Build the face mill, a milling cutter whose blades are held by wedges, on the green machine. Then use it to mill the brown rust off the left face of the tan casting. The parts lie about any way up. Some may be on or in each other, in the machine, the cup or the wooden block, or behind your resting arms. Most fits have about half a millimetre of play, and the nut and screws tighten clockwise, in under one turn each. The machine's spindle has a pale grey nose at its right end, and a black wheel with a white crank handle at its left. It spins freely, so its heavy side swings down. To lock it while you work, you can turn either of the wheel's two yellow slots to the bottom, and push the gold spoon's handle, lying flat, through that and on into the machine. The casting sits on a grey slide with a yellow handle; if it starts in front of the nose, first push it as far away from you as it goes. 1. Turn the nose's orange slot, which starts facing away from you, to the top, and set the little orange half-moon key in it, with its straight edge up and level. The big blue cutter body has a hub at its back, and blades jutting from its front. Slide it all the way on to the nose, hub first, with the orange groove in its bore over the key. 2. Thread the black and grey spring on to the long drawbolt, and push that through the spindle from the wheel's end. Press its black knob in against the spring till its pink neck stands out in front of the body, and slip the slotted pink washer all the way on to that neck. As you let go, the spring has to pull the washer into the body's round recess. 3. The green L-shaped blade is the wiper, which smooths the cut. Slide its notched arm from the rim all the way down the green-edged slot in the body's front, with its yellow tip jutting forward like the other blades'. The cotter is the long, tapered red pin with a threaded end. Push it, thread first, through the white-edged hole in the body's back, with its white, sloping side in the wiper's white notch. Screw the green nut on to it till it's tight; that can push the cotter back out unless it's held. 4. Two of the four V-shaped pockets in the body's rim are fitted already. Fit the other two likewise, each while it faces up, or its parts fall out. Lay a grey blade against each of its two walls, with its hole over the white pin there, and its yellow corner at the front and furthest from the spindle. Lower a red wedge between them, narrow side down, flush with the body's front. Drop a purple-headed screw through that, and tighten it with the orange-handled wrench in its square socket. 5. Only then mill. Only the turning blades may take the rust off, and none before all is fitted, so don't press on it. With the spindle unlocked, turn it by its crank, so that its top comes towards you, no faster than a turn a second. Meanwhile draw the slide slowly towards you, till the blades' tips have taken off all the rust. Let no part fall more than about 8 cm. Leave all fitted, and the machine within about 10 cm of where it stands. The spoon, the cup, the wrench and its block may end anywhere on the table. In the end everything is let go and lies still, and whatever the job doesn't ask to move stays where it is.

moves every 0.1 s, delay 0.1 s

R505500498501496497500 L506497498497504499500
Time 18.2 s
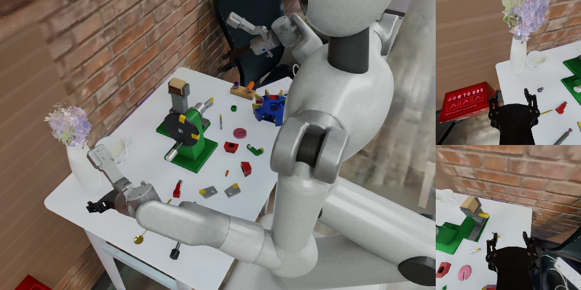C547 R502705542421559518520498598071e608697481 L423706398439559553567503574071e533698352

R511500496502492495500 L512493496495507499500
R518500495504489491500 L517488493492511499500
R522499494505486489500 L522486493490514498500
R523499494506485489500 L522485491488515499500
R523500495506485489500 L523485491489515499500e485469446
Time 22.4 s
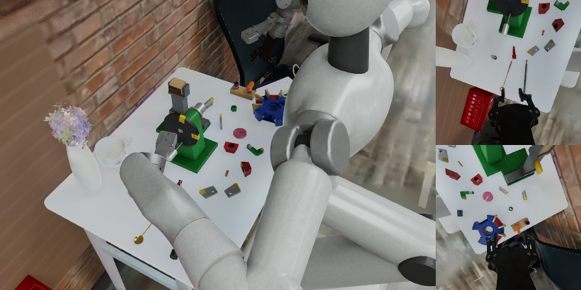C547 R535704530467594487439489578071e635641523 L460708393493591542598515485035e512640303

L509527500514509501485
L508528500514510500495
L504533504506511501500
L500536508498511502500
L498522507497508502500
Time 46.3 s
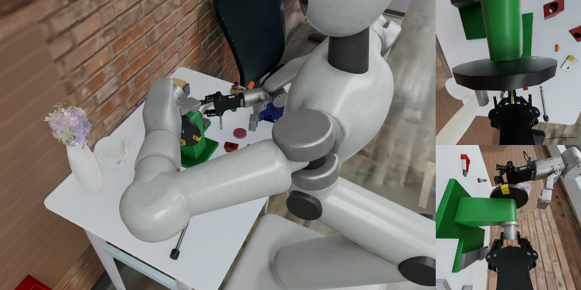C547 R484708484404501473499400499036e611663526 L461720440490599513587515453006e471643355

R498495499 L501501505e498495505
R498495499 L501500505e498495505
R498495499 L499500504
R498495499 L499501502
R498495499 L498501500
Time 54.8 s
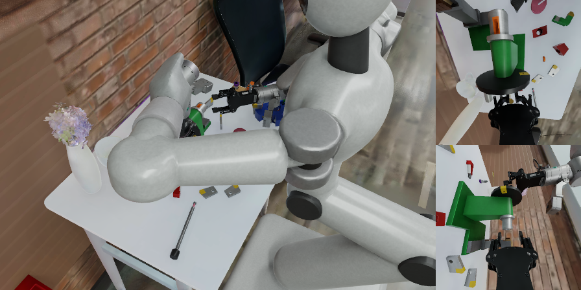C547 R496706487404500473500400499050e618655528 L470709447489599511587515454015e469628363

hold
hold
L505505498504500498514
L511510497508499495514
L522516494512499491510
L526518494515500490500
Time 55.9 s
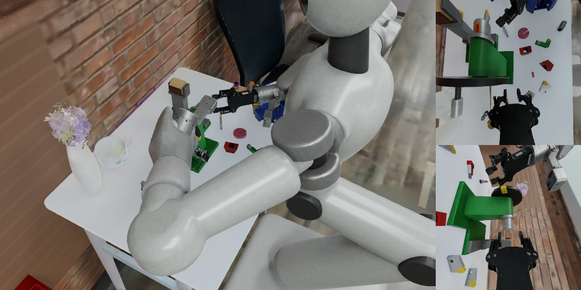C547 R496706487404500473500400499050e618655528 L485722444511586550592511461029e478643336

L527519490515499490500
L528521489514499489500
L526520490513499490500
L513516492507499494500
L511513492506499495500
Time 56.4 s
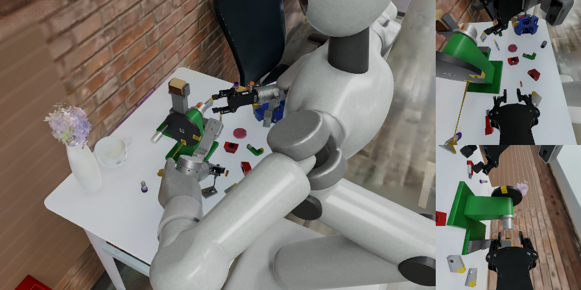C547 R496706487404500473500400499050e618655528 L496730441523568569593505465029e486648325

L511510495508500495500
L512514493506499495500
L509511495505499496500e508509496
L507507496503500497500
L505505497503500498500
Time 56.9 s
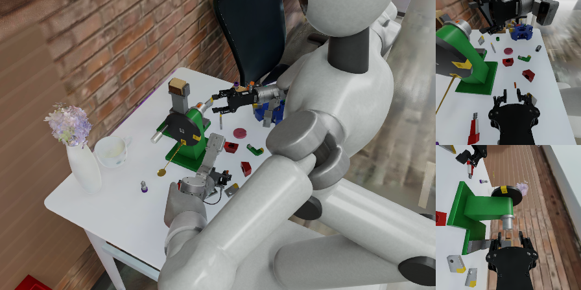C547 R496706487404500473500400499050e618655528 L501734439527558577594502466029e489652323

L504504498503500498500
L505505498503500498500
L506505498503500498500
L506506497503500498500
L505505497502500498500
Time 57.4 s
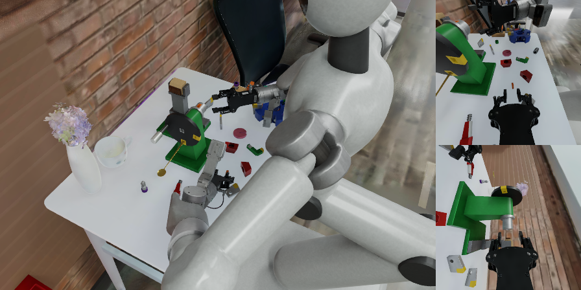C547 R496706487404500473500400499050e618655528 L503736439529551581594501466029e490653323

L503504498
L502502499
L501501500
hold
L504505507500499499500
L506508512501498499500
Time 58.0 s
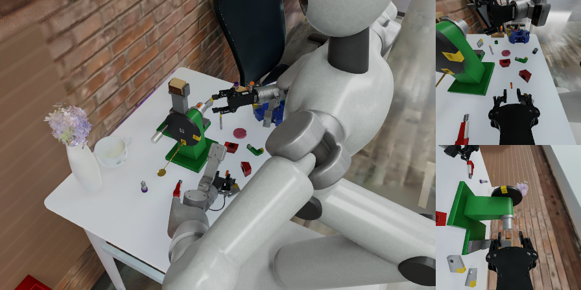C547 R496706487404500473500400499050e618655528 L503737439529551581594500466029e490655323

L508509513
L505506506
L504504505
L502505506
L503505507
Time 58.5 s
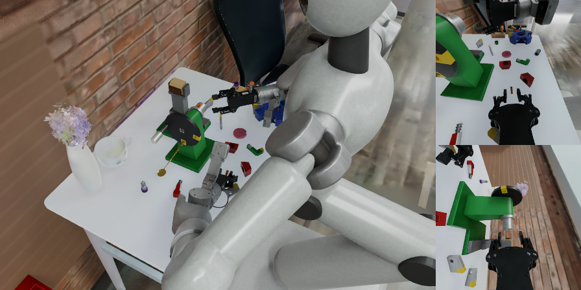C547 R496706487404500473500400499050e618655528 L506740444528550582595500468029e489659327

L503505505499499500500
L503504505
L504503505
L503503505
L502504504
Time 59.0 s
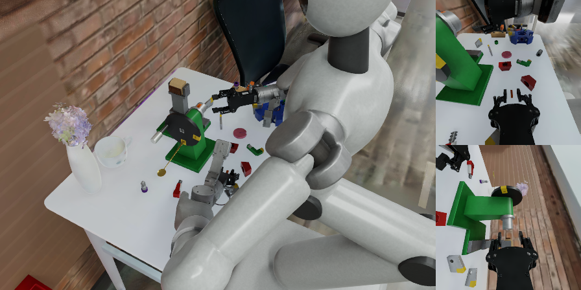C547 R496706487404500473500400499050e618655528 L507741447527550582595500468029e489661329

L501503502500500500470
L501502500500500500470
L500501499500500500482
hold
hold
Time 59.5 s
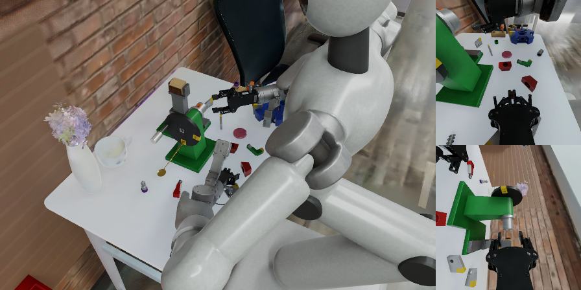C547 R496706487404500473500400499050e618655528 L507742448527550582595500469005e489661330

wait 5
L500494500
L500488500
L501477501
L501469503
L500478503
L501490503
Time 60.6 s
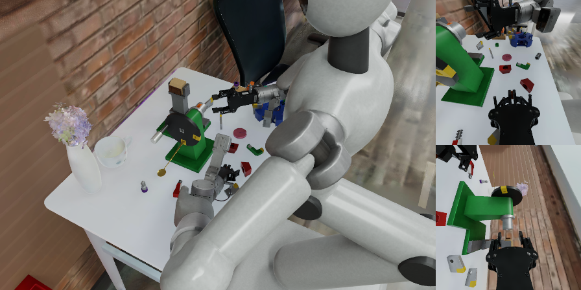C547 R496706487404500473500400499050e618655528 L506735447527551582595500469005e489658327

L502495503
L502495503
L502495503
L502495503
L501497502
L500498501
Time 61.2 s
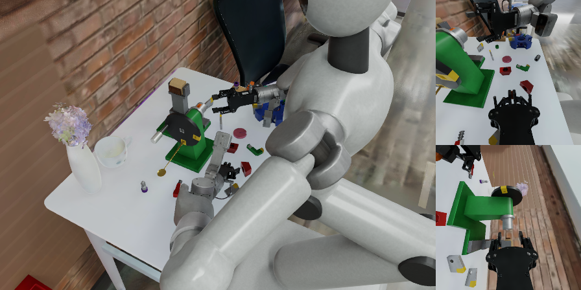C547 R496706487404500473500400499050e618655528 L507734447527550582595499468005e489657327

hold
hold
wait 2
L496498499499499496496
L493496499498498492496
L486497498497497487496
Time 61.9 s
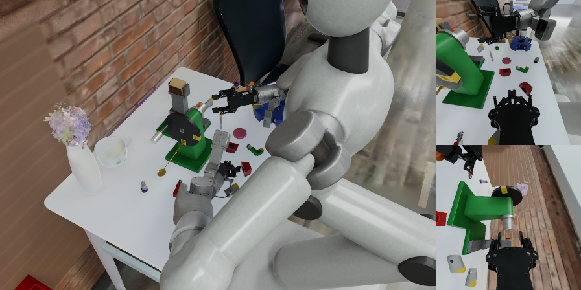C547 R496706487404500473500400499050e618655528 L507732448530549582595493469005e489657327

L481497496497495484496
L479497496497495484496
L481497496497495483496
L481496497496495483496
L482496497496495483496
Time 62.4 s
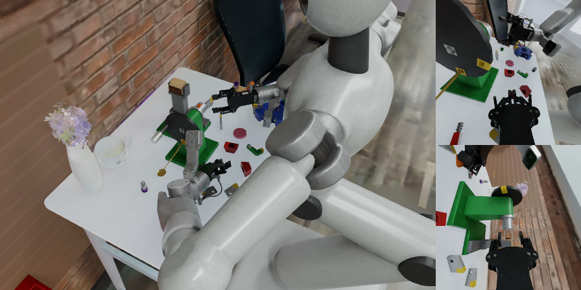C547 R496706487404500473500400499050e618655528 L499728446539542582589460478005e488657328

L482496497497495484495
L483497496497495483495
L484497495497495483495e502507502
L484498495497495483495e503507502
L486499494497495482495
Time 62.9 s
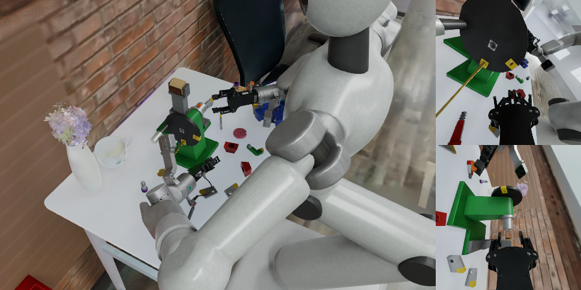C547 R496706487404500473500400499050e618655528 L492725445544533584573433488005e487658329

L487500494496495483495
L489500493496495483495
L490500492497495482495
L491502492497495482495
L492502492496495483495
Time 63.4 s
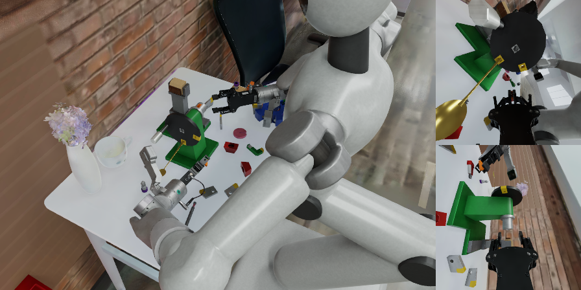C547 R496706487404500473500400499050e618655528 L488723442546523586550414496005e488660330

L494502491496495483495
L494503490497495482495
L495504489496495482495e507508498
L496505489496495482495e507508497
L495504489497494482495
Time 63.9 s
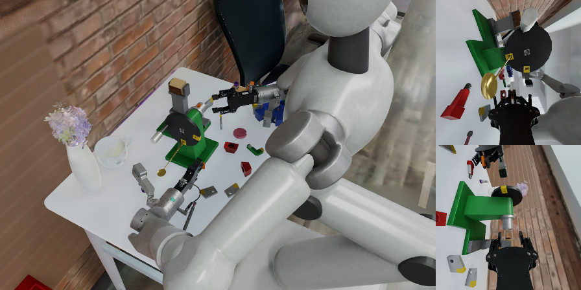C547 R496706487404500473500400499050e618655528 L486722437545512589516401505005e489662330

L496505489497495484495
L498505492497497490495
L499505493497498491495
L498504492497497490495
L498505491497497489495
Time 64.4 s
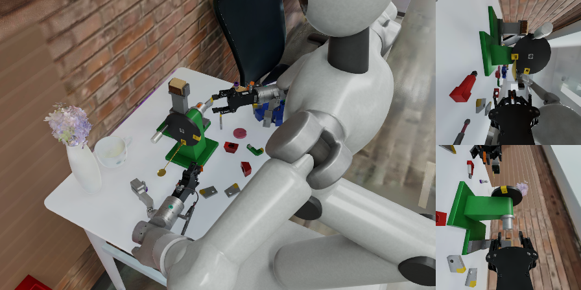C547 R496706487404500473500400499050e618655528 L485722434542506591495401509005e491663329

L499506493498498493495
L498505494498497493495
L498504493498497490495
L499505493498498494495
L499505496
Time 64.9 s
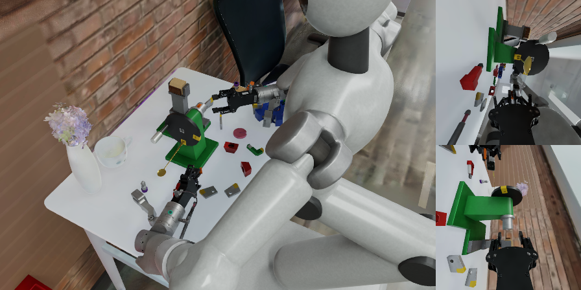C547 R496706487404500473500400499050e618655528 L484723432538502592479403511005e491664328

L500504498
L500503499
L500503499
L500503499
L500503499
L499502499
hold
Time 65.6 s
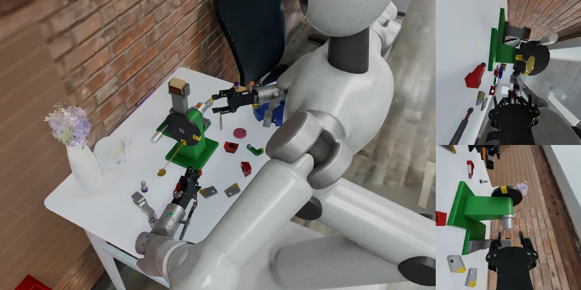C547 R496706487404500473500400499050e618655528 L484723431538503592479403511005e492664328

hold
hold
hold
R499504489498495499474
R499508477497491497474
R497510469497489497483
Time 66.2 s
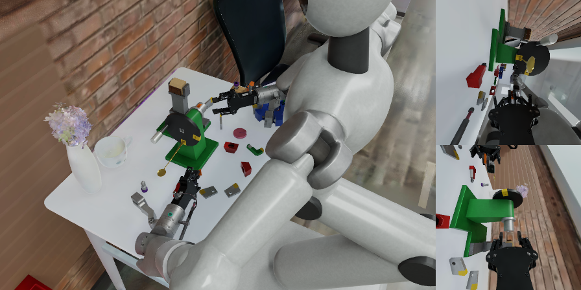C547 R496708484405501468499400501034e617656528 L484723431538503593479403512005e492664328

R496509466496488497500
R496508471496490497500
R496508470497490498500
R496510466497488497500
R496508470496489497500
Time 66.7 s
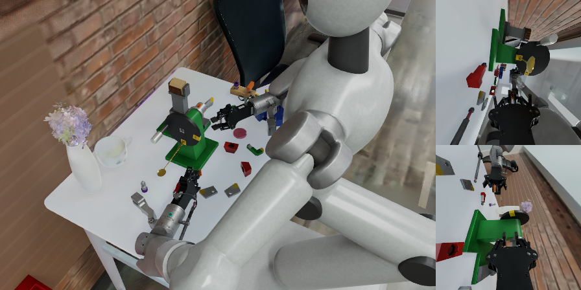C547 R495714466415505447490401506024e611663526 L484723431538503593479403512005e492664328

R496507471496489498500
R496510467496488497500
R496508469497489498500
R496507472497490498500e486517491
R497507474497491498500e487516490
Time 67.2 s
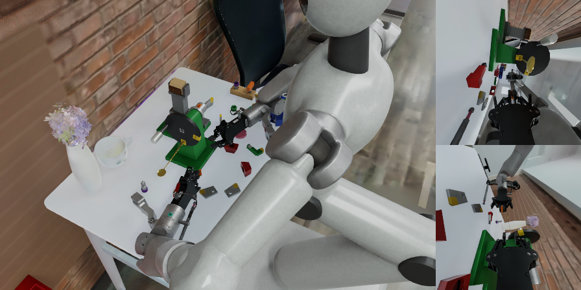C547 R494719452428505431483402510024e603670524 L484723431538503593479403512005e492664328

R497506477497493498500
R497505480498493498500
R497502487498495499500
R498502490499497500500
R499503490499497499500
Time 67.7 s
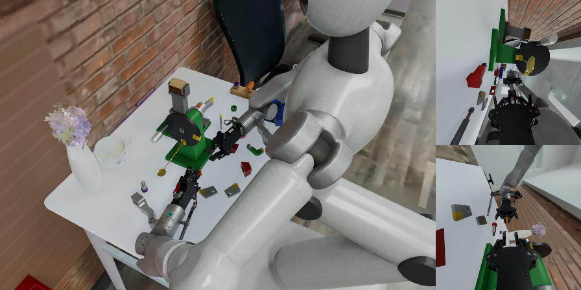C547 R493721444435505424480403511024e598674521 L484723431538503593479403512005e492664328

R499502490499497499500
R498501492499497500500
R499501492
R499501493499498499500
R499501493499497499500
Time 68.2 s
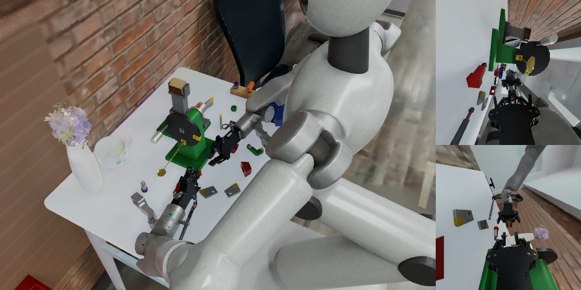C547 R493722440439505421478403511024e595676520 L484724431538503593479403512005e492664328

R498501494
R499500496
R500500498
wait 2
R494499491
R490499485499500501500
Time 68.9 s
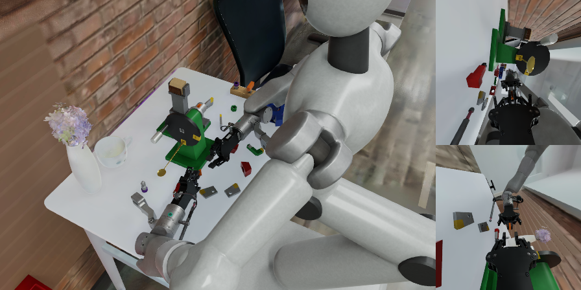C547 R492723437440505420477403511024e593677518 L484724431538503593479403512005e492664328

R489498484
R491499487500501501500
R493499490
R495498491
R496499492
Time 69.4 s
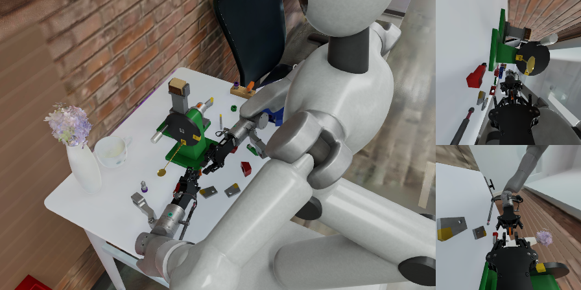C547 R488723431440504420478403512024e590680516 L484724431538503593479403512005e492664328

R496500493
R497500496
R496499496
R496500496
R496499495
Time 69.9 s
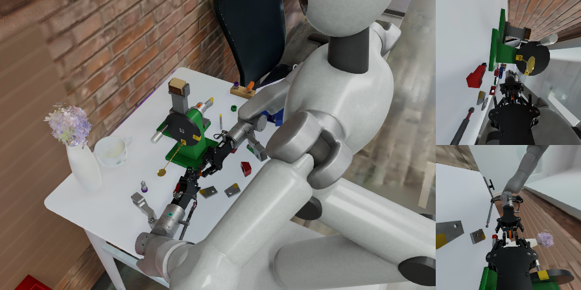C547 R486723429440504420478403512024e589681514 L484724431538503593479403512005e492664328

R497500497500500501476
R498500499499500501476
R499500500499500500486
hold
hold
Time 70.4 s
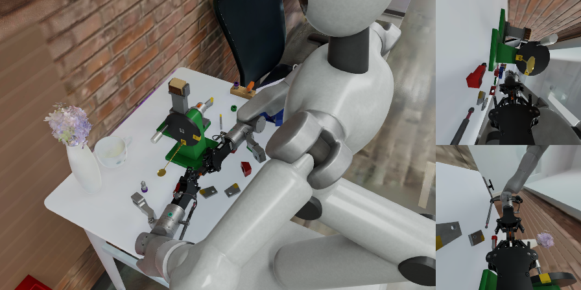C547 R486723428440503420479403512005e588682514 L484724431538503593479403512005e492664328

R499499499500500500495
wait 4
L501500500500501500514
L501500500500501500513
L501500501500500499510
hold
hold
hold
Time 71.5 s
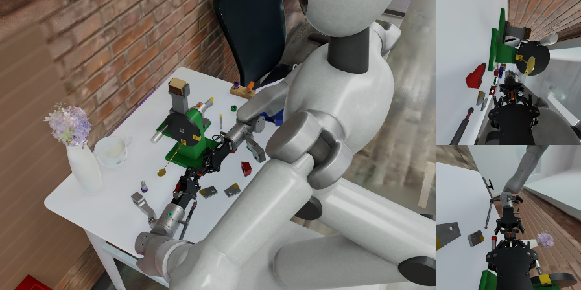C547 R485723428440503420479403513005e587682514 L484723431538502592478403512016e492664328

hold
L497500493
L494500487
L492501484
L493500486
L494499488
L495499491
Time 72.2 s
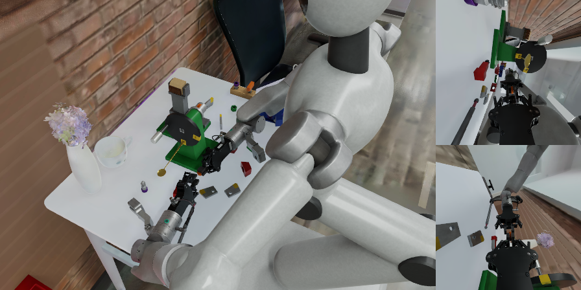C547 R486723428440503420479403513005e587682514 L482723425539502592478403512016e492663327

L495500493
L495500493
L496499493
L496499493
L496499494
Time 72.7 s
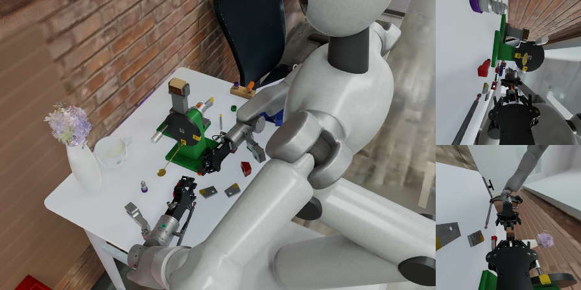C547 R486723428440503420479403513005e587682514 L481723422539502592478403512016e492662326

L496500496
L498500498
hold
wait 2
R502494505500501495495
R504488510499502491495
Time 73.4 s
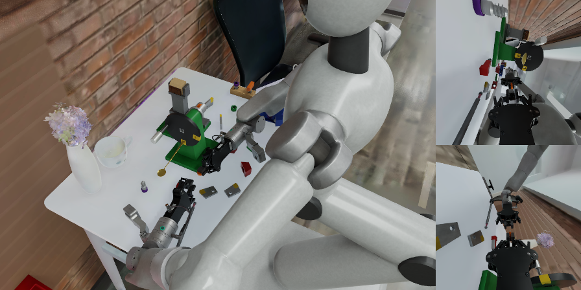C547 R486722428440504420477403513005e588681514 L480723421538502592478403512016e492662326

R506481516499504487495
R508478518499505484495
R509474519499505484495
R509474520499504483495
R508475520499504483495
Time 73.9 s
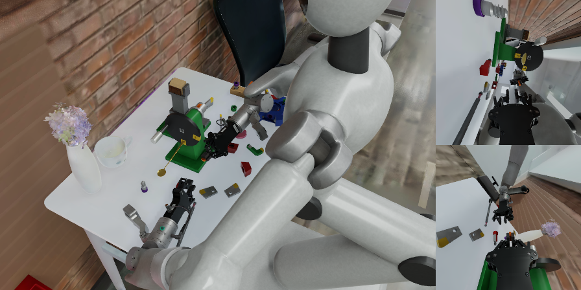C547 R490712437437521425449416519005e597671523 L480723421538503592478403512016e492661326

R506476521499505484495
R504477521499505484495
R502479522499505484495
R500481523499505484495
R498483524499504484495
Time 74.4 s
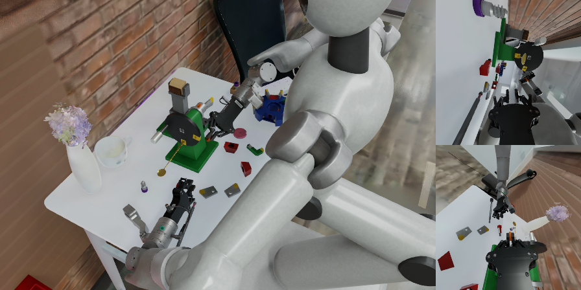C547 R493702447441539430427438527005e602660530 L480723421538503592478403512016e492661326

R496485526500504484495
R493487527500505484495e497493503
R491489527499505484495e493497502
R489492528498506484495
R486493529499506484495
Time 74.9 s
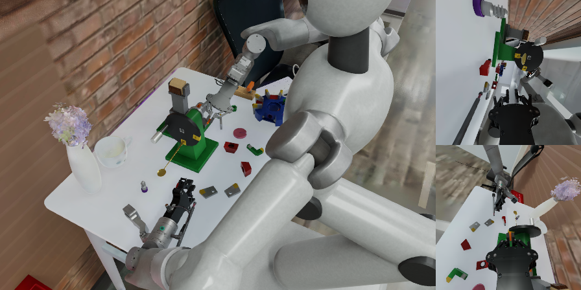C547 R491697460451556433413465535005e599655532 L480723421538503592478403512016e492661326

R485494530499505484495
R484494529499505484495
R484495527499505486495
R488495517499503492495
R491497513499502493495
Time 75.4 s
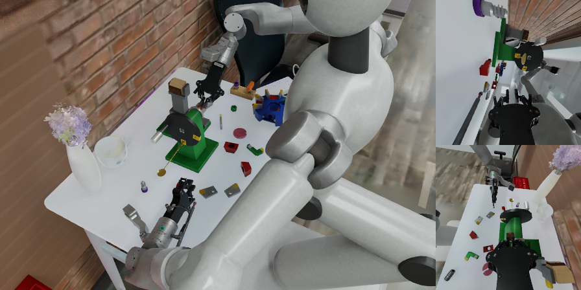C547 R486696473461566435410489542005e590654533 L480723421538503592478403512016e492661326

R493499513499502491495
R491498513499503492495
R492498510499502494495
R494499508499502496495
R496499504
